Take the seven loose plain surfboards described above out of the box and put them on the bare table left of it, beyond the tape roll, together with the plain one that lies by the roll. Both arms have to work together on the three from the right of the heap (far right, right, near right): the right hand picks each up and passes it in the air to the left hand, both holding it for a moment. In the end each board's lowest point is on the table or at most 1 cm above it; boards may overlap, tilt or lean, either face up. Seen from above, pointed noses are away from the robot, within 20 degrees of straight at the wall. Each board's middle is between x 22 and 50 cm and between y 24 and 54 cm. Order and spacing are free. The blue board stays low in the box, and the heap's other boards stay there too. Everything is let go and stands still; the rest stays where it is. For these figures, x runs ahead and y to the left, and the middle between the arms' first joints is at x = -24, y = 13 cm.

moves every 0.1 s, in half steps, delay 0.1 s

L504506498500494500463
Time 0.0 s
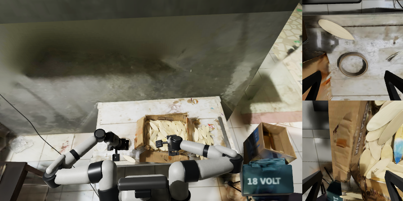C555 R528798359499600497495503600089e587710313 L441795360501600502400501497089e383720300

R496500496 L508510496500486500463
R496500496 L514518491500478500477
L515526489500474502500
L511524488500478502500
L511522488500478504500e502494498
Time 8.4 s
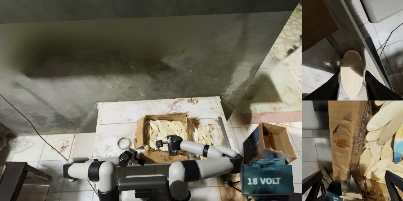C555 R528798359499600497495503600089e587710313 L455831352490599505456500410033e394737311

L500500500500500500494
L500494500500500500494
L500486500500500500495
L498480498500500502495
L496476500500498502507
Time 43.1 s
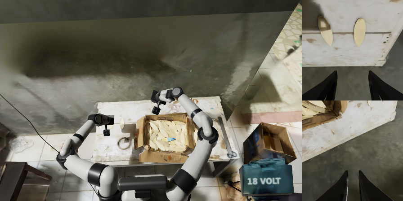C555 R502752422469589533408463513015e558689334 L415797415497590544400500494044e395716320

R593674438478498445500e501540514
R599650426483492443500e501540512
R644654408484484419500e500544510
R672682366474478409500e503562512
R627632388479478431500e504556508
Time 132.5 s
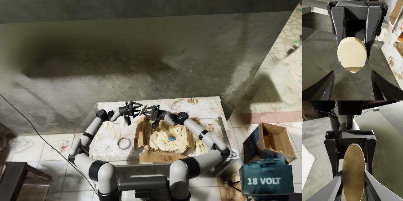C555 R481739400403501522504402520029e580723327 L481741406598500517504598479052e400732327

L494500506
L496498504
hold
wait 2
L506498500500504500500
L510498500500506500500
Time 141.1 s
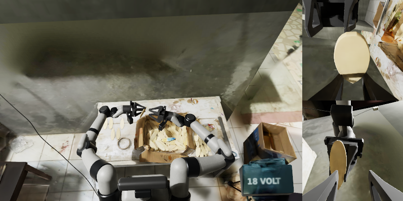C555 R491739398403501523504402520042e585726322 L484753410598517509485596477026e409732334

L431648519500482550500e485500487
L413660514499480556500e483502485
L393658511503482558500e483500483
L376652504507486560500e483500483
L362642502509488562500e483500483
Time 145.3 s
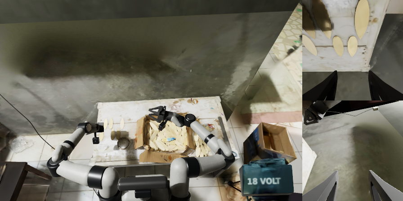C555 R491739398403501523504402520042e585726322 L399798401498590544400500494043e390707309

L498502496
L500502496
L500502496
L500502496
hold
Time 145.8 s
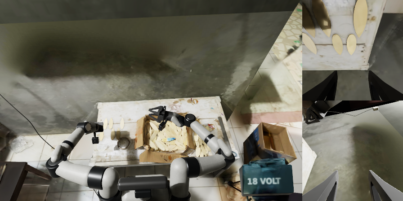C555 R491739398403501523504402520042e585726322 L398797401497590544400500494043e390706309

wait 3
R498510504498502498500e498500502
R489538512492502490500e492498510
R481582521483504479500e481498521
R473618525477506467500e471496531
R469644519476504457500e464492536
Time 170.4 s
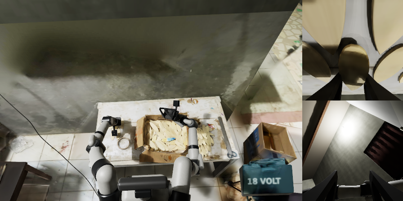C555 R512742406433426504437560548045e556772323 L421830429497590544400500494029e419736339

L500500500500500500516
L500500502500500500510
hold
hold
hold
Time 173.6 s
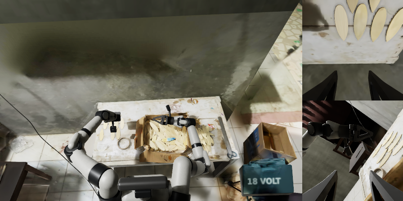C555 R497784408401506510510584553045e566764323 L426797421497590544400500494043e402714327

R607648517531508391500e550448492
R621608522532506403500e544450492
R617572521530504421500e536456492
R591536518527500443500e526466493
R557514513518500467500e516478495
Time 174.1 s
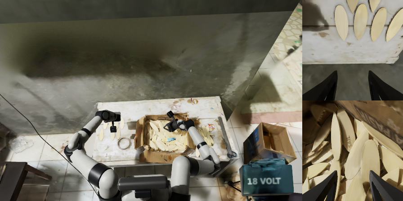C555 R523817411439575526568533566045e576754321 L426797421497590544400500494043e402714327

R522500507509500486500e506490498
R502496504
R496494504
R498496504
R498494504
R498496502
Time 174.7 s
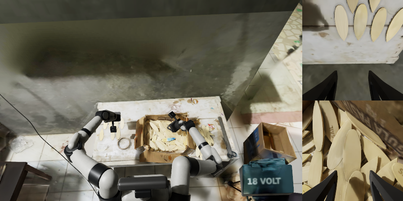C555 R528818412447579530571522567045e578751321 L426797421497590544400500494043e402714327

hold
hold
hold
R496504502500500500495
R492508504500500500495
R492510506498500500494
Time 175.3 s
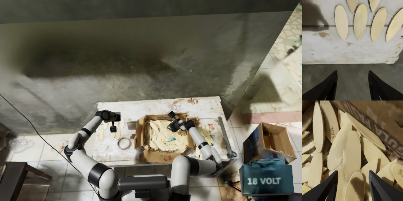C555 R528818413447579531571521567042e578751321 L426797421497590544400500494043e402714327

R492512506
R492510504
R492510502
R492510502
R492508504
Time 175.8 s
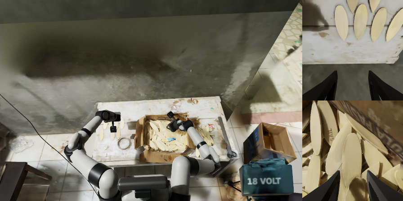C555 R526820414448580530571521567038e576753322 L426797421497590544400500494043e402714327

R492508504
R492508504500502500500
R492510502
R492510502
R494512500
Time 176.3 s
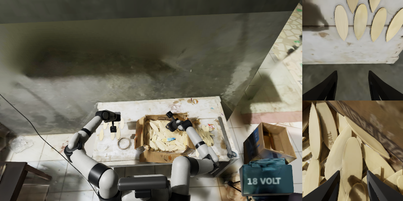C555 R524821415448579531571521567038e575754323 L426797421497590544400500494043e402714327

R494512500
R494510502
R496508500
R498506500
hold
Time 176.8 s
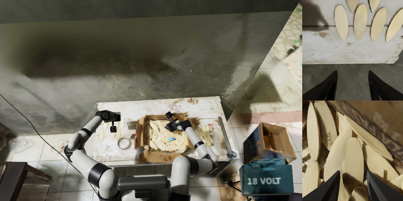C555 R523823415448580531571521567038e573755324 L426797421497590544400500494043e402714327

hold
R498504498
R498504498
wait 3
R498504500
R496506502
R494506502
R494504502
R494504504
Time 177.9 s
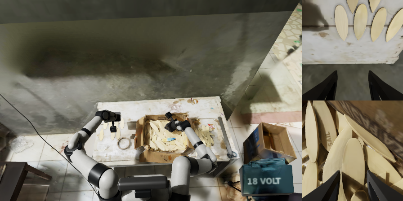C555 R523824415448580531572521567038e572755324 L426797421497590544400500494043e402714327

R496506504
R500500500
R500500500
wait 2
R500500500500500500495
R500502500500500500495
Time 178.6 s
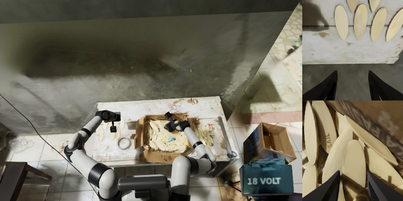C555 R522825416448579531572521567036e572756324 L426797421497590544400500494043e402714327

R500502500500500500494
R498500500500500500494
R498500500500500500494
R500500500500500500494
R500500500500500500495
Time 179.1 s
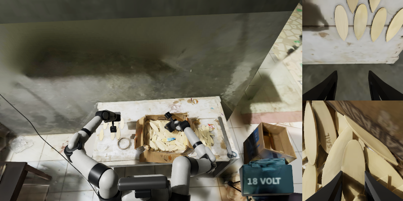C555 R522825416448580531572521566029e572756324 L426797421497590544400500494043e402714327

R500500500500500500495
R500500500500500500507
hold
R494496502
R488490503
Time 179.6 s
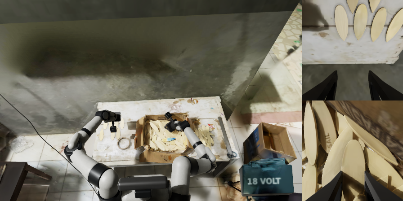C555 R522825416448579531572521567029e572756324 L426797421497590544400500494043e402714327

R484484505
R482482505
R486458505
R488438503
R498404506
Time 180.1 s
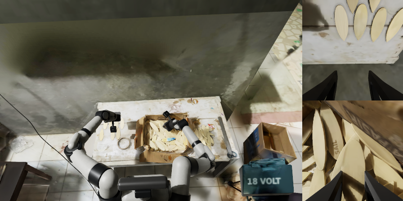C555 R518820416447580530571522567029e571755326 L426797421497590544400500494043e402714327

R512384507
R512388507
R506404504
R506450498
R504484498
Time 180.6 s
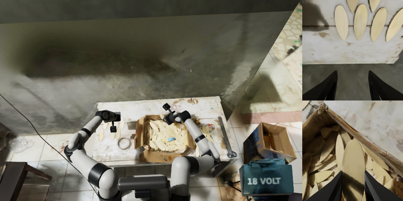C555 R517796417447579531571521567029e575747327 L426797421497590544400500494043e402714327

R506500498
R504500498
R504500498
hold
hold
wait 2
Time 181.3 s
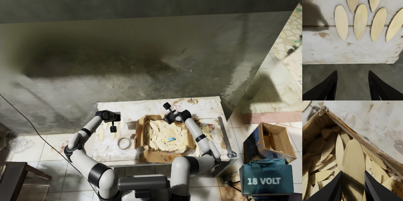C555 R518795417448579531572521567029e575746327 L426797421497590544400500494043e402714327

hold
R500500502e500500500
R502496510506500500500e500502498
R501488524514502499500e500504498
R504482536522502499500e500506496
R506472548530502497500e500508496
R508466554534502498500e500510496
R507458558538502498500e498512496
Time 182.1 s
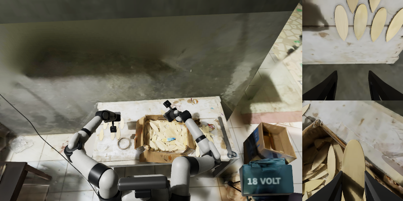C555 R519791425449574544572510568029e576748326 L426797421497590544400500494043e402714327

R507448562544502496500e498514494
R505436562548500496500e498514494
R503426558552500496500e498516492
R504414552556500497500e496518492
R500406544558498495500e496520492
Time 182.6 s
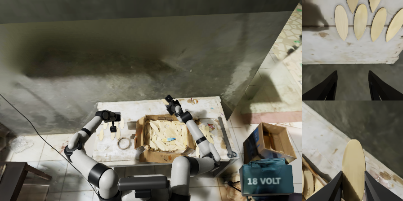C555 R522775440452551571573478565029e576750325 L426797421497590544400500494043e402714327

R497400532560496495500e496520492
R491394520562494495500e496520490
R488392503562492493500e496520490
R485394487562490493500e497520488
R479396473562488491500e497520488
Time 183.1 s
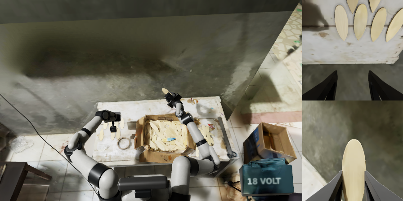C555 R521749445449510586567442546029e575755322 L426797421497590544400500494043e402714327

R474404457562486491500e495522488
R469410443560484491500e495522486
R463424428559482489500e495520486
R462438418557480487500e497520486
R460454412553478484500e495520486
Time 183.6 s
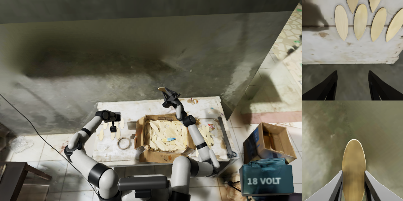C555 R514726431436472572554418516029e575759319 L426797421497590544400500494043e402714327

R460470408549478484500e495520486
R458484402547476484500e495518486
R460496402543474484500e495518486
R466508406537474482500e495516488
R470518409533474481500e497516486
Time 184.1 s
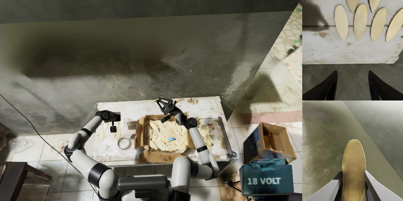C555 R504721407418460540540409490029e574763315 L426797421497590544400500494043e402714327

R474526413531476481500e497514488
R478534421527476483500e497514488
R483534427521478483500e494512490
R487534437517480485500e496512490
R488534445515482485500e496510492
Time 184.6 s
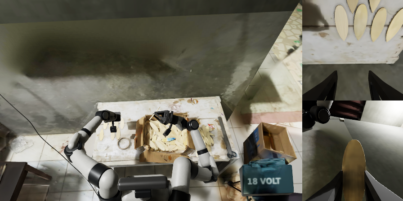C555 R498729387406468513528407476029e574766312 L426797421497590544400500494043e402714327

R492530454513486489500e496510492
R496524462510488490500e496508494
R497518472506490494500e496506496
R499510486504494496500e498504498
R500504494e498502500
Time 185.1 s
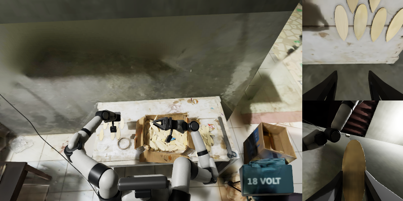C555 R497735377403477500522407471029e573768310 L426797421497590544400500494043e402714327

hold
hold
hold
hold
hold
hold
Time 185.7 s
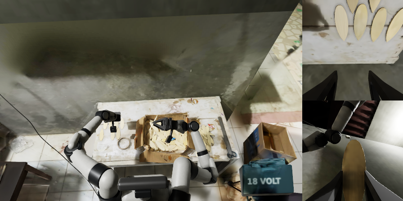C555 R497736377403477499522407470029e573768310 L426797421497590544400500494043e402714327

L524496497498504492500e500502500
L585478486495510468500e494508498
L662442467491520438500e488514495
L711392450490532415500e484520491
L718344426490540405500e480524489
L693306403490544403500e479524485
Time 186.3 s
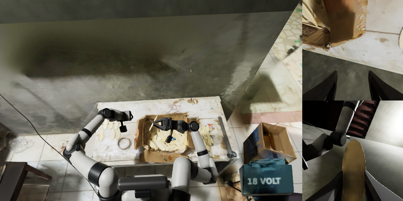C555 R497735377403477499522407470029e573768310 L461781413546582535411545510043e400717326

L649294383492548412500e479522485
L600306380495546424500e481520485
L555344396497538442500e485516485
L523408433498522466500e490510490
L505466474499508486500e494506494
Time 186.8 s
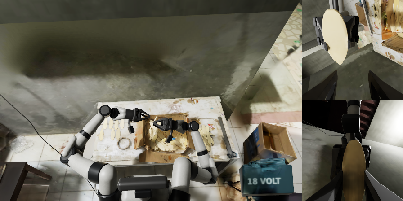C555 R497735377403477499522407470029e573768310 L491734386594535503466589531043e395722323

L498492496
L496494502
L498494504
L498494504
L498494504
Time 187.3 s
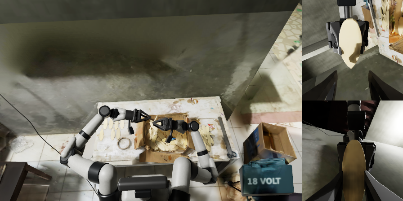C555 R497735377403477499522407470029e573768310 L492732383595532501469590531043e395722323

L498496502
hold
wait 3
L506502500500500500509
L514504501500502500509
L520506501498502500505
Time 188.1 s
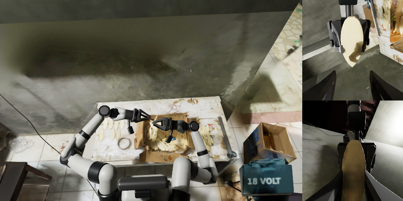C555 R497735377403477499522407470029e573768310 L492732384595531501471590531049e395722323

L522508499
L520514499
L512510501
L512510499500502502500
L514512501
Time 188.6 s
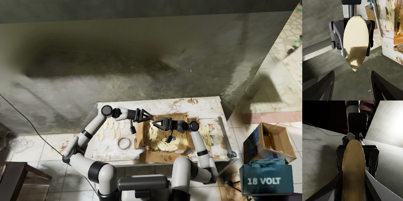C555 R497735377403477499522407470029e573768310 L495732384596529499473591531052e397724325

L516512499
L514514499
L512512501
L512512501
L512514501500500502500
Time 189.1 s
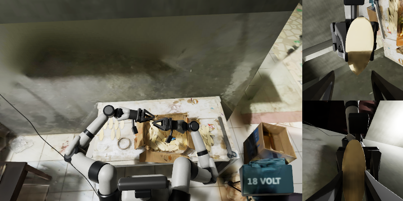C555 R497735377403477499522407470029e573768310 L498732383596528498474592531052e398725326

L512514501
L512512501
L512514503
L510516502498500504500
L510516502
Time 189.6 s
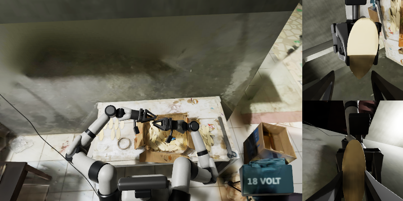C555 R497735377403477499522407470029e573768310 L500732383596527497475592531052e399726327

L510514502
L512512499
L512514499
L508512502
L506512500
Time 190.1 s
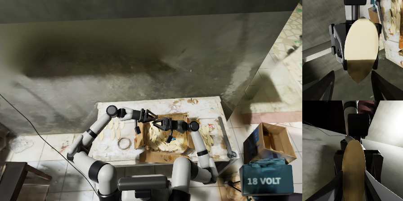C555 R497735377403477499522407470029e573768310 L502733383596527496475592530052e400727328

L504512502
L502512502
L502512502
L502512502
L502508502
L502504500
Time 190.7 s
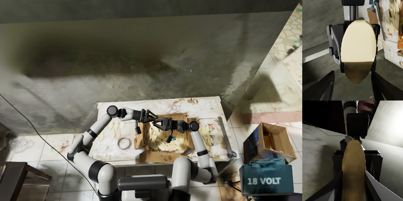C555 R497735377403477499522407470029e573768310 L503734383596528497474592530052e400727328

hold
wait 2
L500500500500502500495
L500500500500502500495
L500500500500500500494
L500498498500502500494
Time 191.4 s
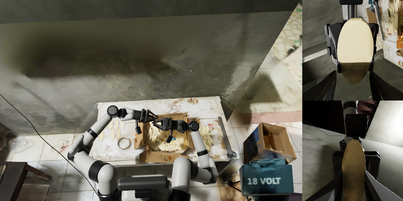C555 R497735377403477499522407470029e573768310 L503735384596529497473592530046e401727328

L500498498500502500494
L500498498500500500494
L500500500500500500494
L500500500500500500494
L500500500500500500494
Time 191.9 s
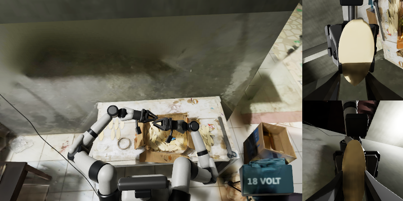C555 R497735377403477499522407470029e573768310 L503734383596529496473592530034e401727328

L500500500500500500494
L500498500500500498494
L500498500500500498494
L500498500500500500494
L500498500500500500494
